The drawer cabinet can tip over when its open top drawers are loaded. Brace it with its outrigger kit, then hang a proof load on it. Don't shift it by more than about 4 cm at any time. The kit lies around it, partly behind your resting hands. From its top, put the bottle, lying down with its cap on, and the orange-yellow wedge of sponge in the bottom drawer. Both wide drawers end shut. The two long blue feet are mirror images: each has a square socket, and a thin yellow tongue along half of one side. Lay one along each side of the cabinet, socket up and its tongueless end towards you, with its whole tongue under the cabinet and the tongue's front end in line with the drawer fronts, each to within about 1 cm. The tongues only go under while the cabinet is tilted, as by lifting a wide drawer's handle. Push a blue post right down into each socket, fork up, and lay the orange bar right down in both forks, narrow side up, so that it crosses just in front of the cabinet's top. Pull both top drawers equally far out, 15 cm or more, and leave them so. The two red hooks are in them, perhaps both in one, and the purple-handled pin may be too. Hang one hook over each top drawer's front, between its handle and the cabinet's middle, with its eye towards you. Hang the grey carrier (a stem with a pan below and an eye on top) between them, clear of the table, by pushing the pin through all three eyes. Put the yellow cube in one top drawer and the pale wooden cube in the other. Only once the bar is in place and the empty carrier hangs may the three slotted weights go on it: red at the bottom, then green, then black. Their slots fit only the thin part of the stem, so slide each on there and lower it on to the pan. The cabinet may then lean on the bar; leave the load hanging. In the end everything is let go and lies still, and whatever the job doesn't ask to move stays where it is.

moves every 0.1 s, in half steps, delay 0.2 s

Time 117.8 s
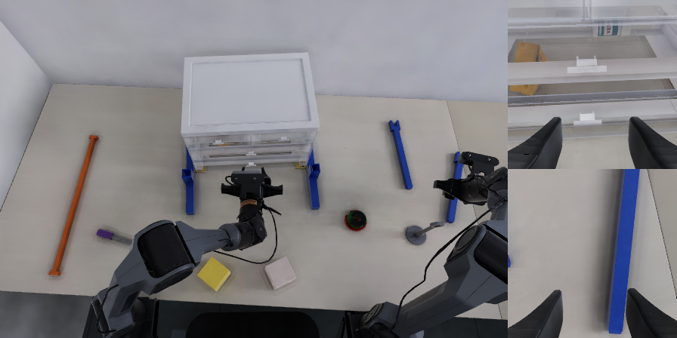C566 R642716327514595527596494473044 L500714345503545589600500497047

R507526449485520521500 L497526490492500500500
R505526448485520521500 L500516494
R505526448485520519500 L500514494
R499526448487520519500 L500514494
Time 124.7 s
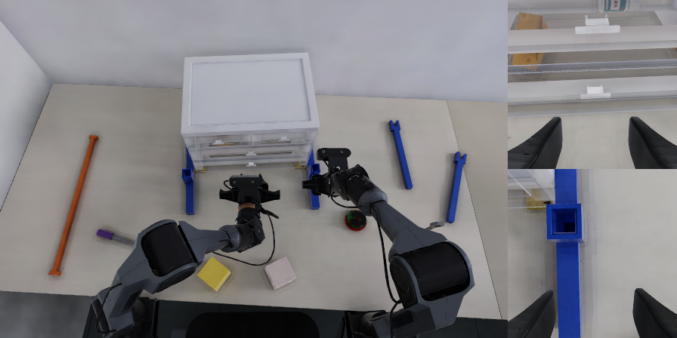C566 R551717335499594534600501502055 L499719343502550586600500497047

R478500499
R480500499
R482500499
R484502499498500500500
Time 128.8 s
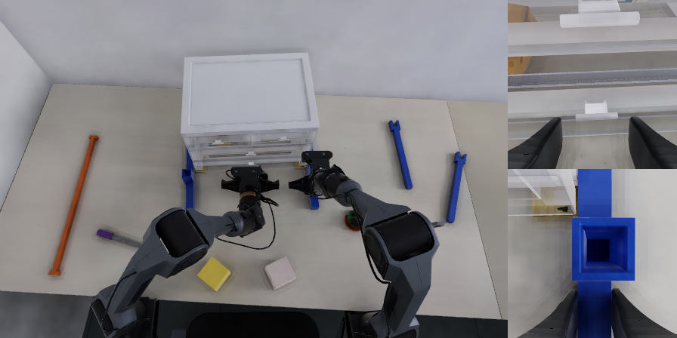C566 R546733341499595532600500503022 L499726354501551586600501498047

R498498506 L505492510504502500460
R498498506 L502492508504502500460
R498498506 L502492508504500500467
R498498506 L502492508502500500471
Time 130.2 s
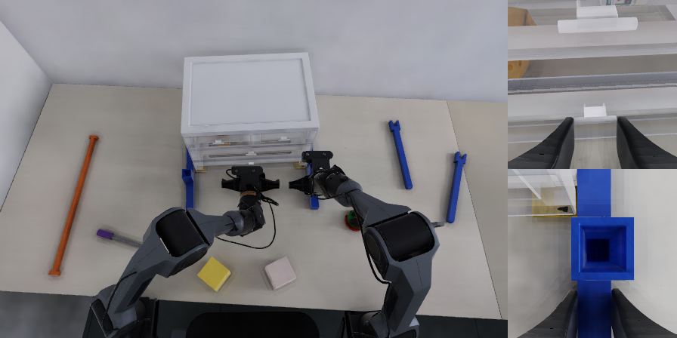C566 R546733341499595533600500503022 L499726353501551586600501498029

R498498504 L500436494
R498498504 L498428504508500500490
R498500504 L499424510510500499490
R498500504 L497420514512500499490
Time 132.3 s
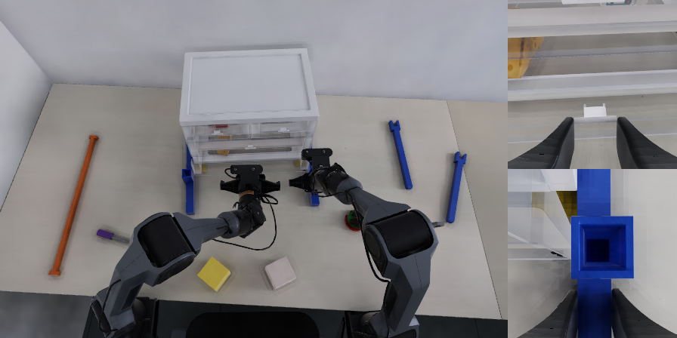C566 R546733343498594534600500505022 L499720349502558581600501497029

R500496502 L499444518516498501490
L501466512510500501490
L503476510508500502490
L502476508508500502490
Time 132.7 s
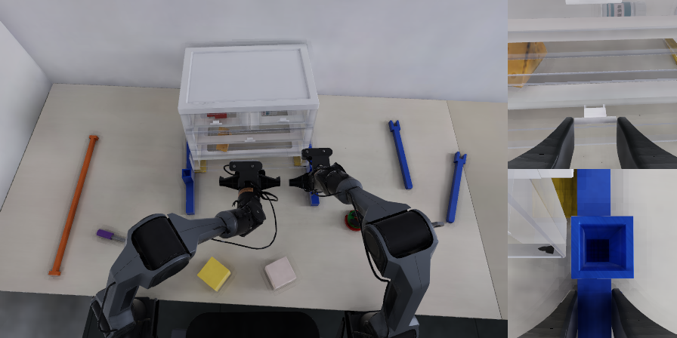C566 R546733344498594534600500505022 L499715351502554584600500498029

L502478508508500502490
L502478508508500502490
R502500494 L502476508508500502490
R501502490 L503476510508500502490
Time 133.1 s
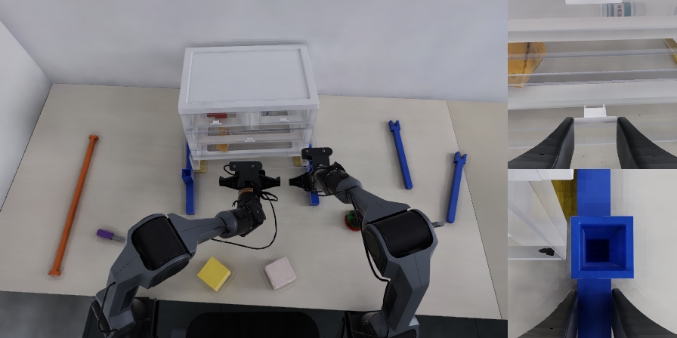C566 R546732344498594534600500505022 L499715351502554584600500498029

R501502488 L503476510508500502490
R501504486 L502476508508500502490
R501504486 L502478508508500502490
R501504488 L503478510508500502490
R501502490 L503476510508500502490
R499502490 L502476508508500502490
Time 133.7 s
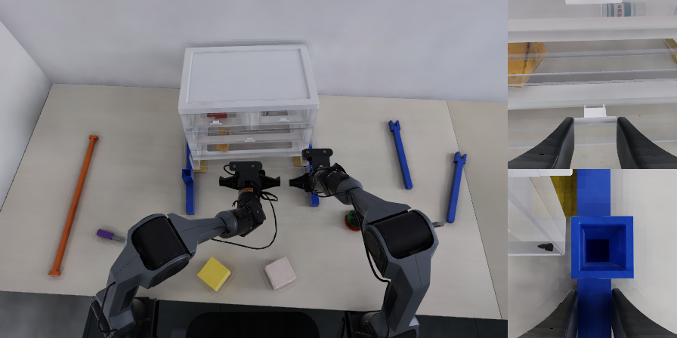C566 R546733343498594534600501504022 L499715351502554584600500498029

R499502490 L502492506508500502490
R501502490 L502508502508500502490
R501502490 L504522500508500500490
R501502490 L504536496
R500502492 L503548490
R500502492 L505554486
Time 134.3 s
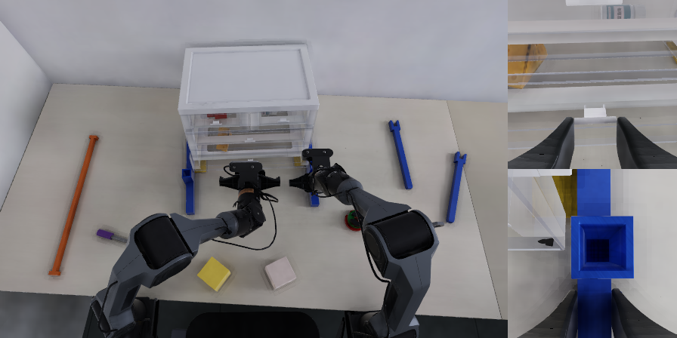C566 R546732343498594534600501504022 L499716351502551586600500498029

R499502490 L505560482
R502502492 L505564480
R502502492 L503562478492500500490
R502502492 L503562478490500501490
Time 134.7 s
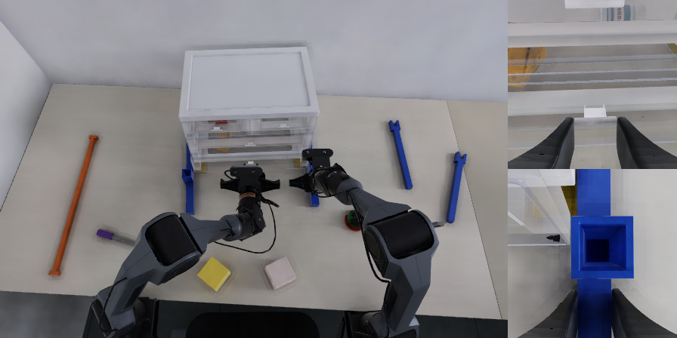C566 R546732343498594534600501504022 L499720351501547588600501498029

R500502492 L503560476490500501490
R499502490 L503558478490502501490
R502502492 L503558478490502501490
R502502492 L501554478490502501490
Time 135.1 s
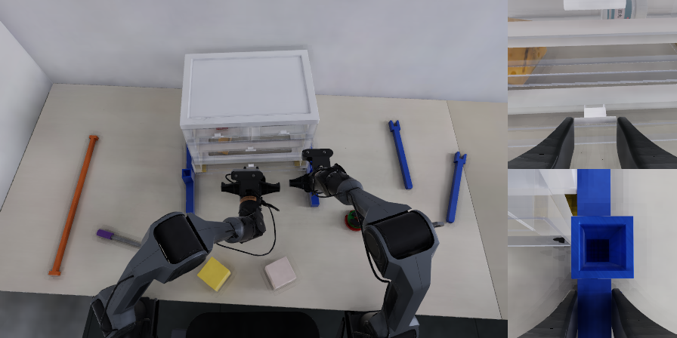C566 R546732343498594534600501504022 L499723351501546589600501498029

R502502492 L501554476488502501490
R500502492 L501556476488502501490
R500502492 L502556474488502501490
R500502492 L502554474486502501490
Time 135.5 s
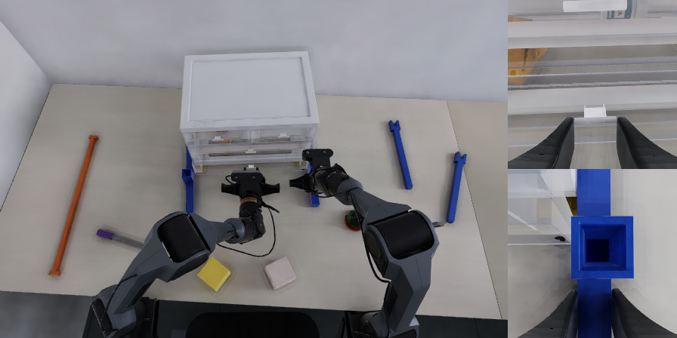C566 R546733343498594534600501504022 L499724351501545589600501498029

R502502492 L500552474486502501490
R502502494 L500552474486502501490
R502502494 L502552474486502501490
R500502494 L502552474486502501490
R500502494 L502552474486502501490
R502502494 L502552474486502501490
R502502494 L502552474486502501490
R502502494 L501548476486502501490
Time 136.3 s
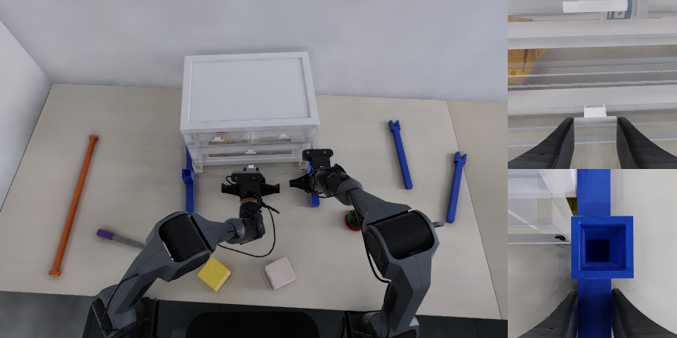C566 R546733343498594534600501505022 L499725351501544590600501498029

R500502494 L501542478486502501490
R500502494 L501534480488502501490
R500502494 L501534482488502501490
R502502494 L501534482488502501490
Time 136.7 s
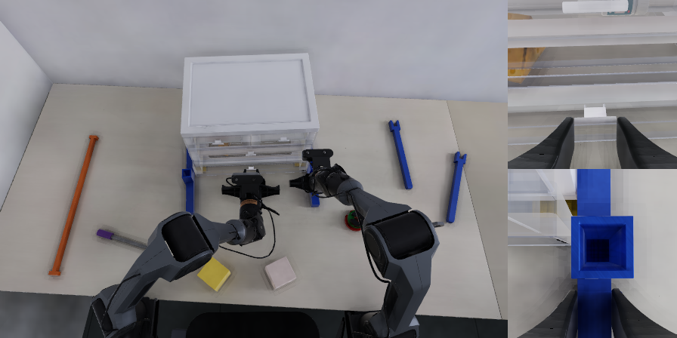C566 R546733343498594534600501505022 L499726350501545589600501498029

R502502494 L501534482488502501490
R502502494 L501534482488502501490
R500502494 L501534482488502501490
R500502494 L501532482488502501490
R502502494 L501530484490500501490
R502502494 L501530484490500501490
R502502494 L501530484490500501490
R500502494 L499530484490502501490
R500502494 L499528486490502501490
R500502494 L499530486490500501490
R502502494 L499530486490500501490
R502502494498500500523 L500520494490502501490
R500502494498500500523 L498512504490502501490
R500502496498498498519 L497504512490502501490
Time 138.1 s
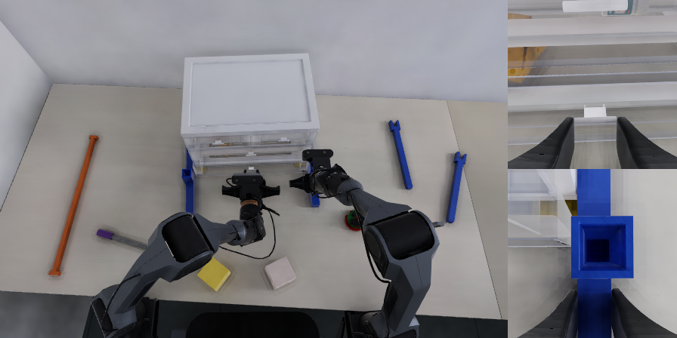C566 R546732343498594534600500504025 L499726350501545589600501499029

R500504496 L497496518490502501490
R501482488 L497494520490502501490
R501456478498500500500 L497492518492500500490
R504434470 L497492514
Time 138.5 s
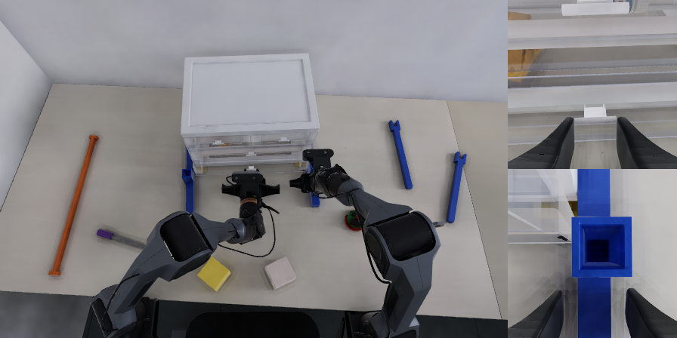C566 R546731343498594535600501504044 L499726351501547588600501498029

R508428463 L497494512
R508444467 L497494510
R536472470492502496500 L497492510498500500519
R562494472492506496500 L497492510498500500519
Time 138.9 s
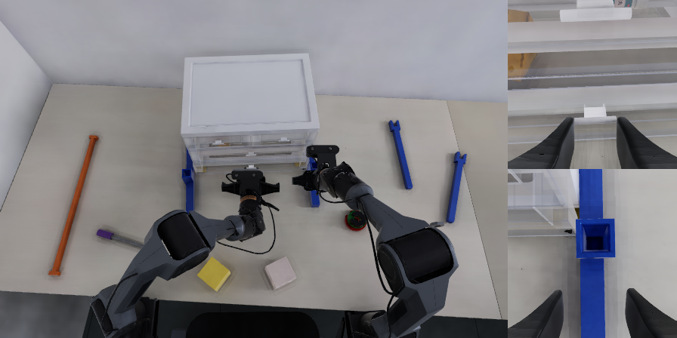C566 R547718339497593537600501503044 L499726352501549587600501498029

R584504473490510499500 L497492510500500500516
R569508480492508498500 L489488515
R567508482492506498500 L487484517504496502500
R573508482492506498500 L485486517504496502500
